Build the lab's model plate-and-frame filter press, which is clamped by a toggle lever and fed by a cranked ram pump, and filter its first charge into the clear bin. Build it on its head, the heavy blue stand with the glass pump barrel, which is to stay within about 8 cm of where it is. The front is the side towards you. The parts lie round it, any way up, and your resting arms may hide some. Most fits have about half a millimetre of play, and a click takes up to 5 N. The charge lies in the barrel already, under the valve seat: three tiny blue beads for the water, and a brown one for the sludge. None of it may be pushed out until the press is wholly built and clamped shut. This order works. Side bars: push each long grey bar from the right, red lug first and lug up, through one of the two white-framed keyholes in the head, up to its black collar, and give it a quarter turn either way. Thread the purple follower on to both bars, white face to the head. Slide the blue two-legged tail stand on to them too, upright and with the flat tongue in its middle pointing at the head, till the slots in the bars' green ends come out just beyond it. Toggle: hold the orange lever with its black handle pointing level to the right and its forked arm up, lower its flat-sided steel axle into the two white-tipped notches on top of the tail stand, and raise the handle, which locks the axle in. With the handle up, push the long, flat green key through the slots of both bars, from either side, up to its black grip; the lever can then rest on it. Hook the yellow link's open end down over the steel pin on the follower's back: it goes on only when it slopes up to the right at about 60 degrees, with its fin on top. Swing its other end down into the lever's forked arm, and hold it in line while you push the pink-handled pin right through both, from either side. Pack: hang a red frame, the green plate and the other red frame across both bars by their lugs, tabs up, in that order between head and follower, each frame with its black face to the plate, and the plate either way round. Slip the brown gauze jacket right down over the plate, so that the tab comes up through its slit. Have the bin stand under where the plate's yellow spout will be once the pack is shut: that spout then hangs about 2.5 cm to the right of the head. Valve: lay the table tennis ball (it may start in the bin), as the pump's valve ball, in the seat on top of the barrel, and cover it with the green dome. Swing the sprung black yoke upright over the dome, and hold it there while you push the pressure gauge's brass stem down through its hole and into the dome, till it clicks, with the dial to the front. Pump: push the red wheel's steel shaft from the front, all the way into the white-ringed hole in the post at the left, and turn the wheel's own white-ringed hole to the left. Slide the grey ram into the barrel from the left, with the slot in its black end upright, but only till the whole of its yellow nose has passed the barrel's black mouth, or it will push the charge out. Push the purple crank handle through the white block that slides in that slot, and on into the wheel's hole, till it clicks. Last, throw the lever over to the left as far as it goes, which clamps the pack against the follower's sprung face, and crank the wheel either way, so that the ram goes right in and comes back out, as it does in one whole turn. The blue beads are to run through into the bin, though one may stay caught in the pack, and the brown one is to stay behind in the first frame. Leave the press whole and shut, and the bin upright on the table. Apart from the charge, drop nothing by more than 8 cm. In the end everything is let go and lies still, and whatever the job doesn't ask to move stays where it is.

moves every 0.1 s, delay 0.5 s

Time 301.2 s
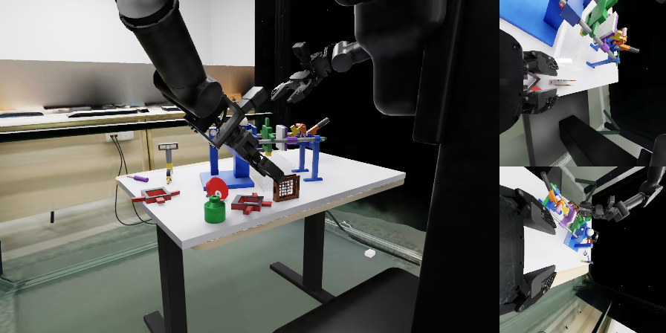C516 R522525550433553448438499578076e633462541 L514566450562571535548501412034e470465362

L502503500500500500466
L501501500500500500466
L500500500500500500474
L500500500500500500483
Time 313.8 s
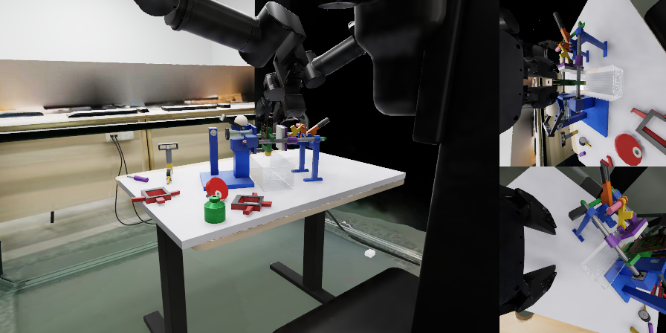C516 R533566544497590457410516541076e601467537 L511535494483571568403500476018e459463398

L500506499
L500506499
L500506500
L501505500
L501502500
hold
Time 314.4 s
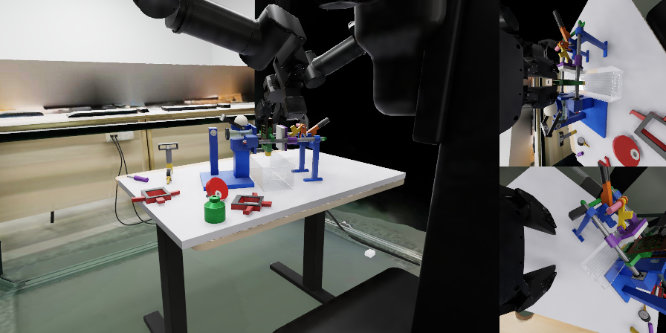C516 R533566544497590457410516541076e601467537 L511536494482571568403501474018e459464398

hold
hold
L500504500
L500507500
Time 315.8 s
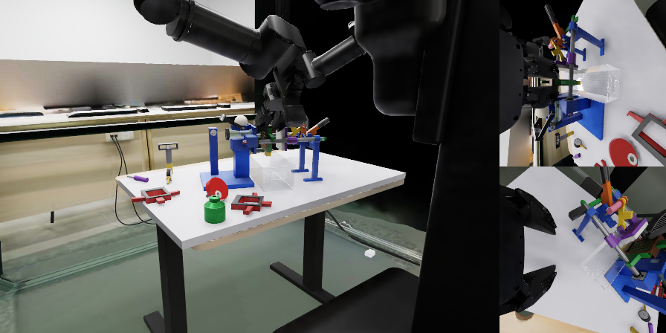C516 R533566544497590457410516541076e601467537 L511541494482571568403501474018e460466399

L499502499
L499502499
L499502499
L499502499
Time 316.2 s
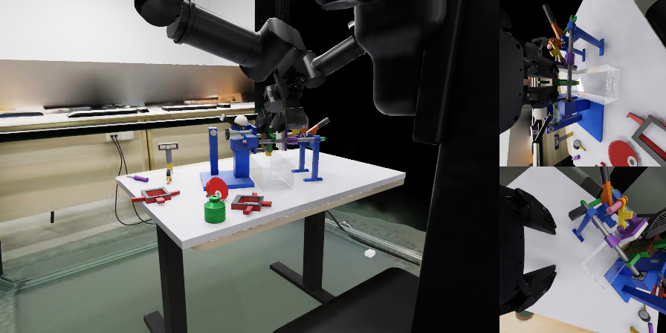C516 R533566544497590457410516541076e601467537 L511542494483571568403501474018e460467400

L499502499
L499502499
L499502499
L499502499
L499502499
L499502499
L499501499
hold
L499501499499500500514
L499501499499500500507
L499501499499500501505
L497500500
L497500500
L497499500
L500485491
L502471482
L504473474501500500510
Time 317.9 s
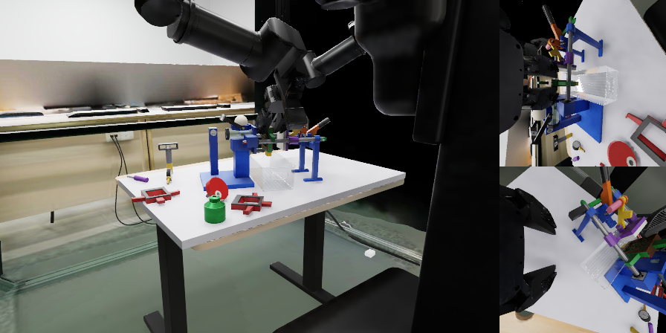C516 R533566544497590457410516541076e601467537 L512543494483572568403501475023e460467400

L503482469502499500510
L502491463501498500508
L503495476
L499498476
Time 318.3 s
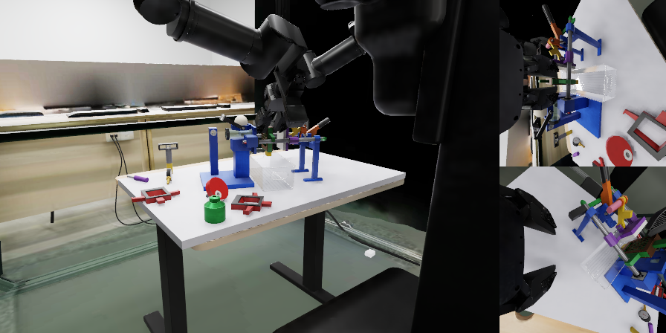C516 R533566544497590457410516541076e601467537 L512540490482573566403500474023e460466397

L494498470501499499500e521502441
L491498463500497499500
L494499477
L489502482501498500500
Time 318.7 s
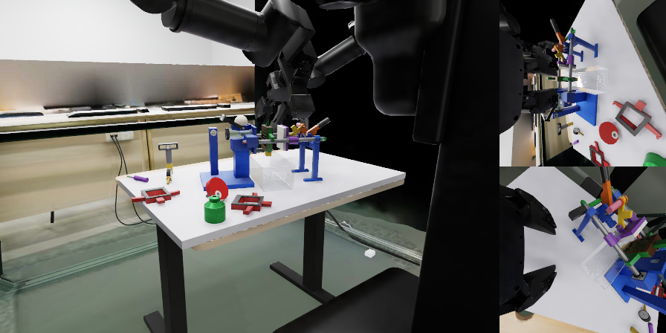C516 R533566544497590457410516541076e601467537 L512534479480571567404500472033e462464381

L483506479501498500500
L477510471500496500500
L485505482
L481507486500497501500e520485482
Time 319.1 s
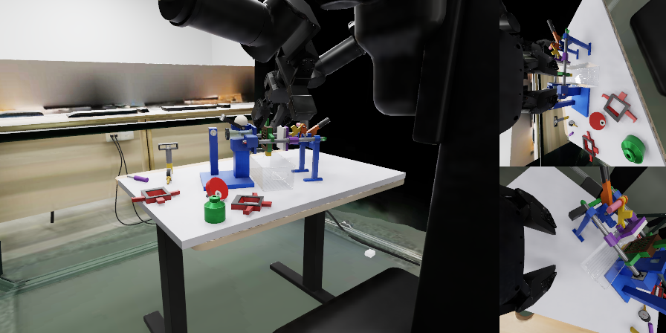C516 R533566544497590457410516541076e601467537 L510534467479572566405500470033e472465360

L476510487501498501500e517482486
L470515481500497501500
L480509487
L480509491500498500500
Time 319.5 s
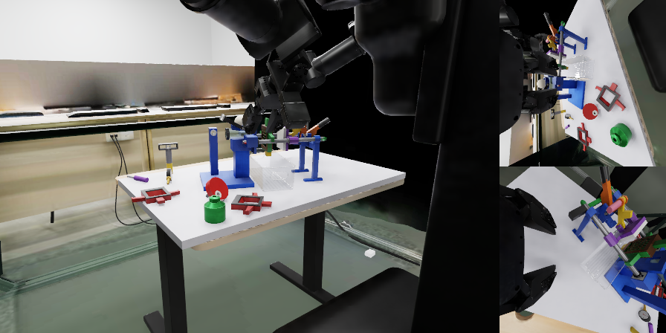C516 R533566544497590457410516541076e601467537 L503537458478572566406501467033e486462343

L475511492501498500500
L467516488500496501500e501492500
L479510492e497493502
L481510493
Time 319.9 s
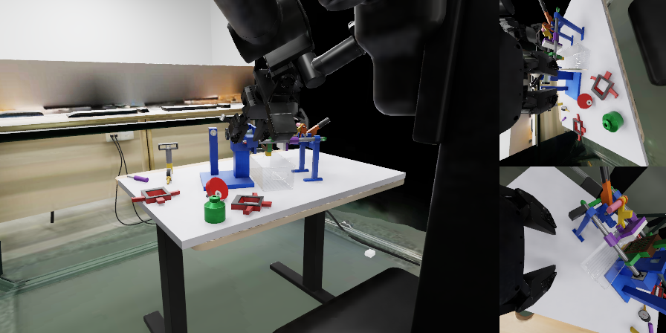C516 R533566544497590457410516541076e601467537 L494542452475571565407500464033e494457336

L476512494501499500500
L467516491500497501500
L480510495
L480510497501499501500e491499506
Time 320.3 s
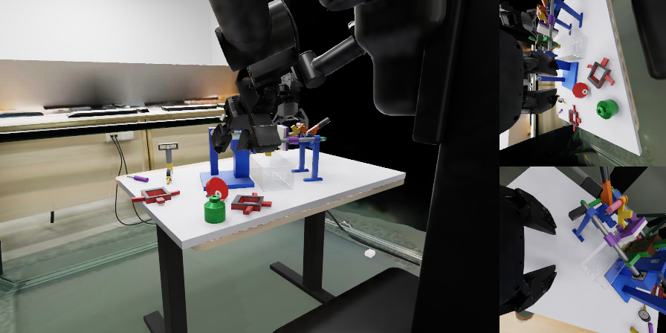C516 R533566544497590457410516541076e601467537 L485547448472572564408500460033e497455335

L475513496501498500500e488500508
L469518491
L480509496501499501500
L480509497501498501500
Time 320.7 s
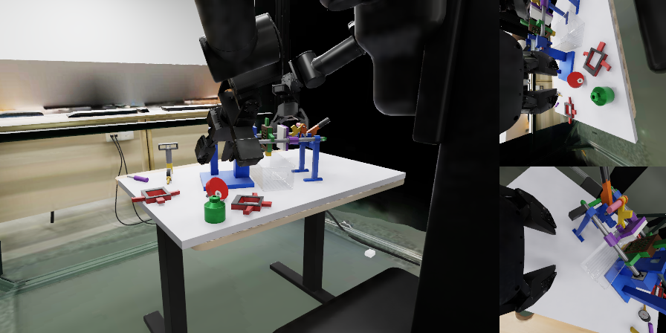C516 R533566544497590457410516541076e601467537 L475553444471572563409500458033e496454335

L476513497
L471516495501498500500
L480510498
L485508499500499500500e490501508
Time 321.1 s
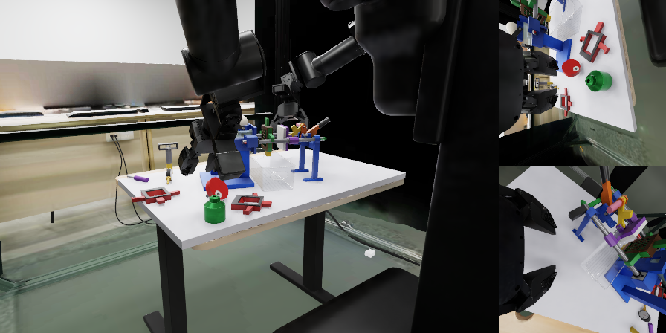C516 R533566544497590457410516541076e601467537 L465559441469572562410500456033e492455338

L485507500e489501509
L485507499501499501500
L488506500
L492505500
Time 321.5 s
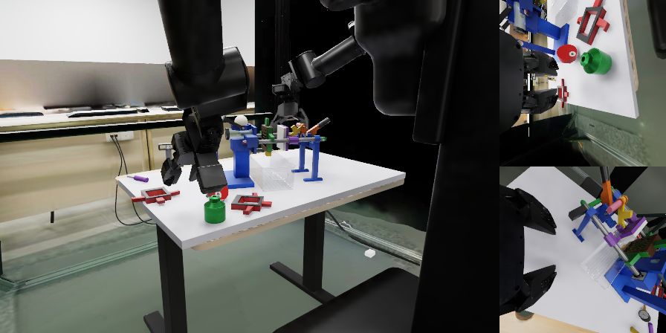C516 R533566544497590457410516541076e601467537 L456565438467571562412500453033e489457340

L493503501
L494501502
L496501503
L496501503501500500500
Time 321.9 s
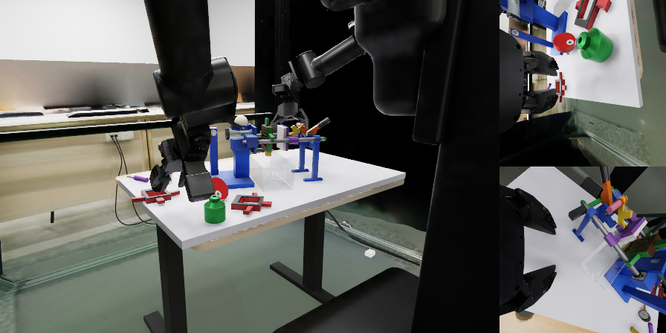C516 R533566544497590457410516541076e601467537 L449568437465571561413499451033e486458342

L496501503
L496501503
L498500503
L500498504
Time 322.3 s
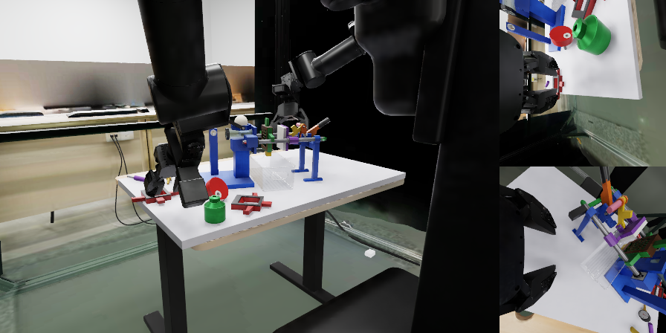C516 R533566544497590457410516541076e601467537 L446570435465571561413499451033e485459343

L501498504
L501498504
L501498504
L501497504
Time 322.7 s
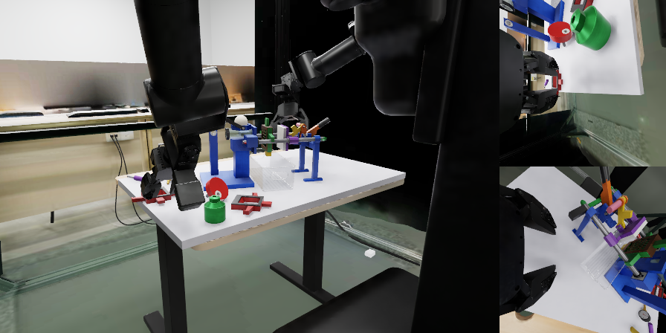C516 R533566544497590457410516541076e601467537 L445571435465571561413499451033e484459344

L501497504
L500498503
L501498503
L500498503
L500498503
L500498503
L500498503
L500498503
L500498502
L501499502
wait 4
L496506508500499500500
L492512514
L492513515
L494511509
L496509506
L496509505
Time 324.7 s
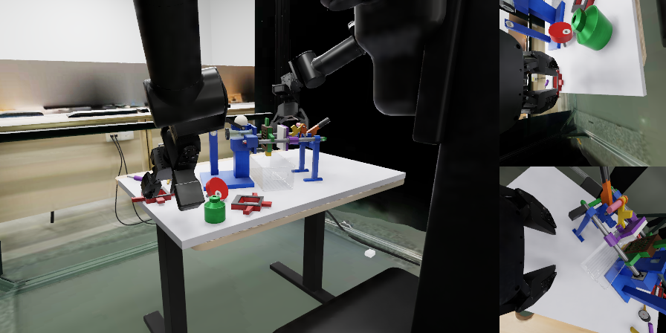C516 R533566544497590457410516541076e601467537 L444572437465571561413500450033e482460346

L496508504
L497507503
L497506502
L498506502
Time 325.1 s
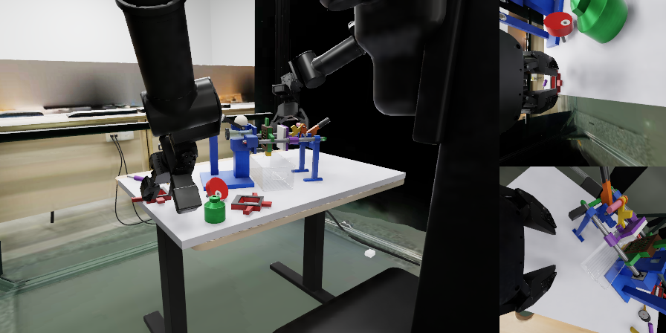C516 R533566544497590457410516541076e601467537 L442575442465570562413500450033e478463351

L498505502
L498505501
L498505501
L499504499499500500466
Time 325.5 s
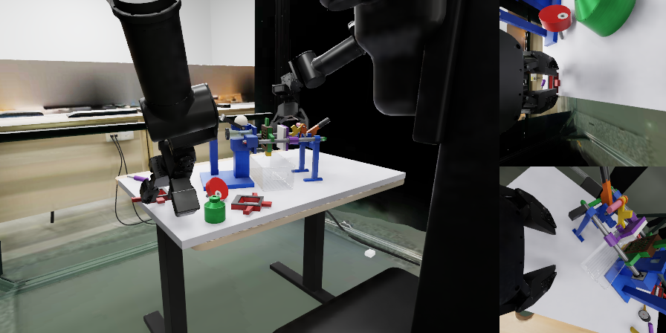C516 R533566544497590457410516541076e601467537 L441578444465570562413500450033e475464354

L500502498499500499466
L500502497499500500475
L500502498499500500483
L500502498499500500483
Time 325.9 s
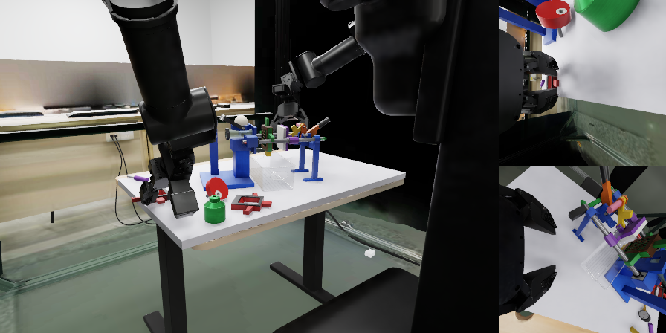C516 R533566544497590457410516541076e601467537 L440579446465570562413500450033e474465356

L500502498499500500483
L501502498
L501502498
L500502498
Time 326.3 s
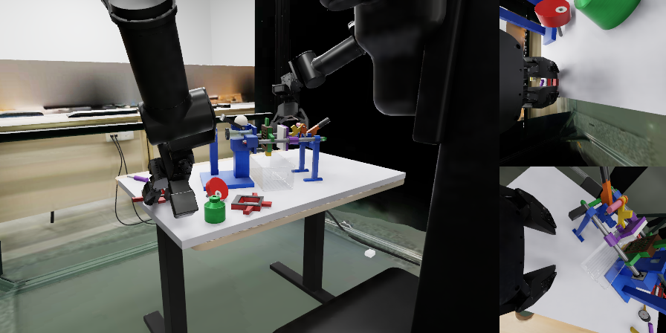C516 R533566544497590457410516541076e601467537 L439579446465571562413500450018e474465356

L500502498
L501502498
L501502498
L500502498
L500502498
L501502498
L501502498
L500502498
L500502498
L501502498
L503479498498498496490
L506456499497496494490
L511444505497493491490
L516445510496491488490
L521451510495491486490
L521453510495491487490e501490499
L523456509495491487490e497490503
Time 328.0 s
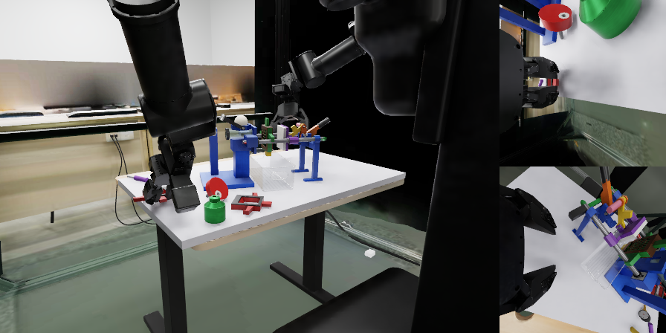C516 R533566544497590457410516541076e601467537 L441576444467574558414501449018e476464353

L524458507494491486490
L526461508494491485490
L525460511495491486490
L526463512495490486490
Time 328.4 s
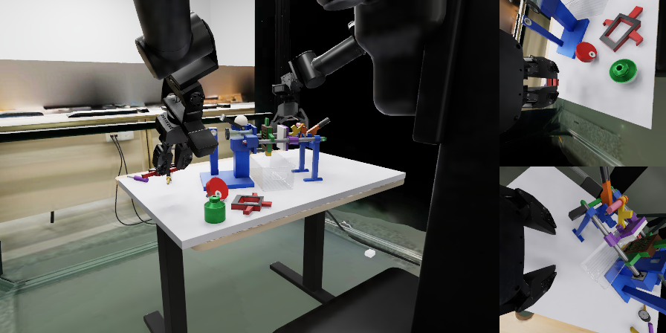C516 R533566544497590457410516541076e601467537 L449557446475584548423512437018e482459346

L527465513495490486490
L530467516494491486490
L532469518494491485490
L534471519494491485490
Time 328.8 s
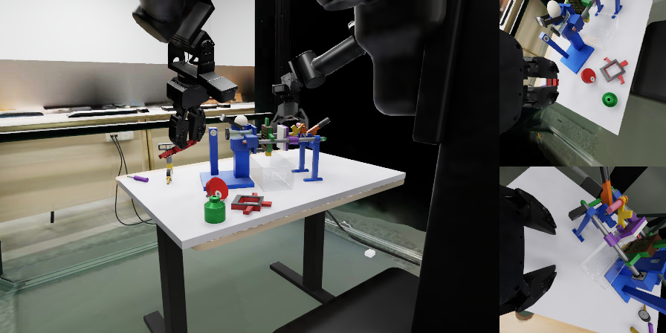C516 R533566544497590457410516541076e601467537 L461539449489593536439522424018e479457349

L534472518494490486490
L535471519495491486490
L535471518495491485490
L531475519495491486490
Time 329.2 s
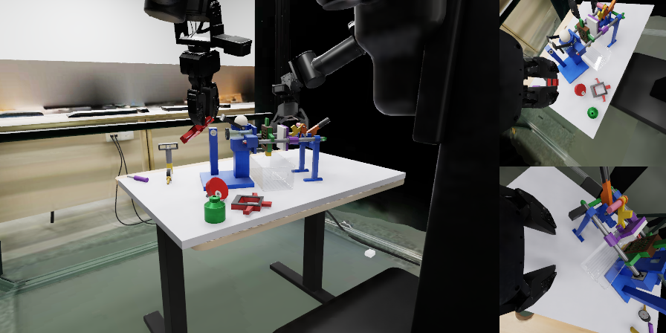C516 R533566544497590457410516541076e601467537 L472528454503596528454526415018e475457354

L528479519494492488490
L520485515496495491490
L519487518497494491490
L520488523495492489490
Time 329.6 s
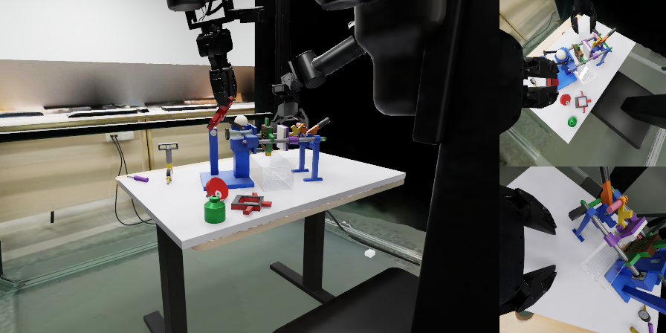C516 R533566544497590457410516541076e601467537 L485517461520596521472526408018e469458362

L518490521496494491490e492507526
L516492523497494491490e493509527
L519495527496493489490
L517496525496494490490
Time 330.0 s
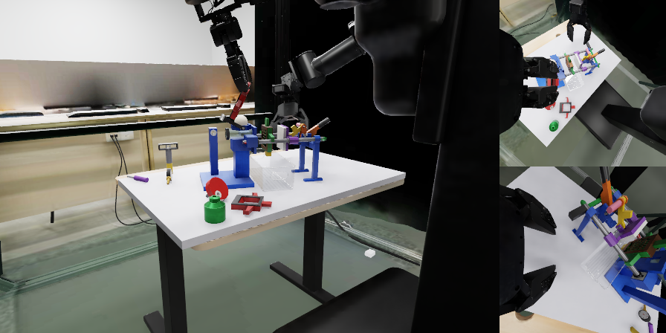C516 R533566544497590457410516541076e601467537 L496510467534592517486522404018e465458372

L516496525496494490490
L517496529495492489490
L516496526496493490490
L516501525496494490490
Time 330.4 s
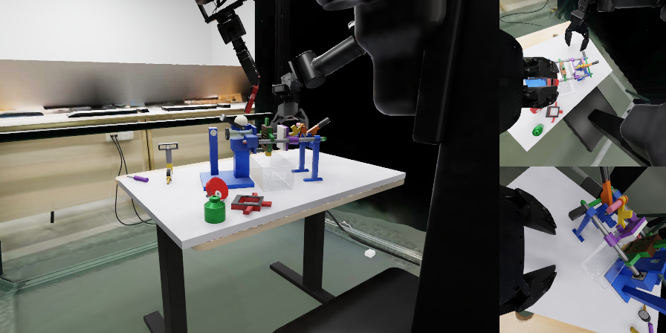C516 R533566544497590457410516541076e601467537 L503506477545588515499518402018e461459382

L516505527495493489490
L515507524495494490490
L508513515497496494490e502516513
L503518508498497497490e502516505
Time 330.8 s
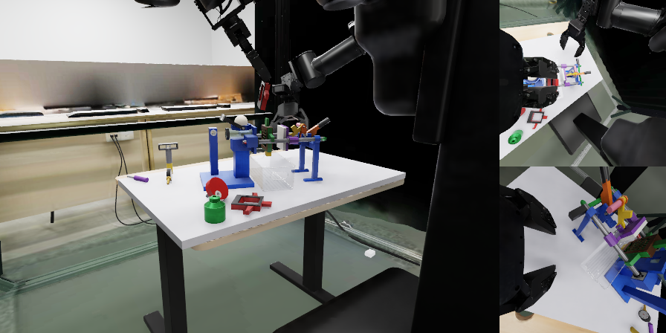C516 R533566544497590457410516541076e601467537 L510504487556581515510511401018e460461394

L501518504499498497490
L500514504
L500511503499499498490
L501510502
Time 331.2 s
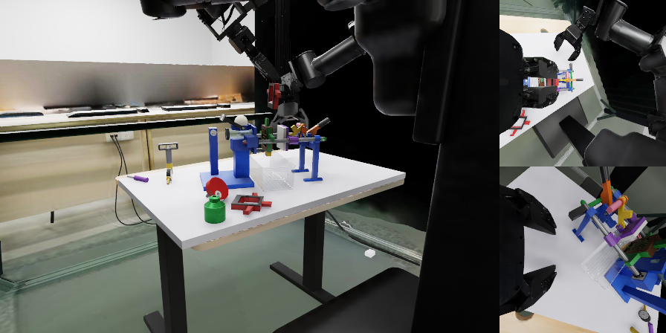C516 R533566544497590457410516541076e601467537 L515506497565574516519504402018e460464403

L501509502
L501508502500499499490
L500507502
L500507501
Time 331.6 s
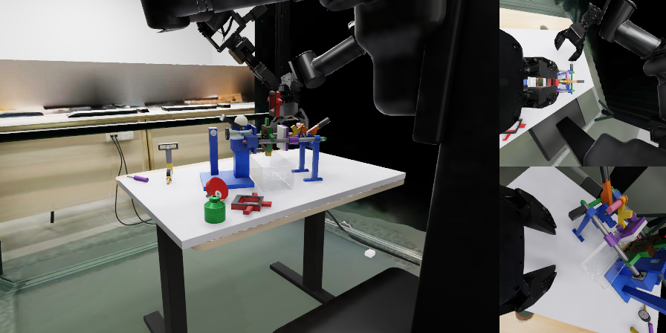C516 R533566544497590457410516541076e601467537 L516512499567572516522502402018e460469404

L500507501499499499490
L501505501
L500503501
hold
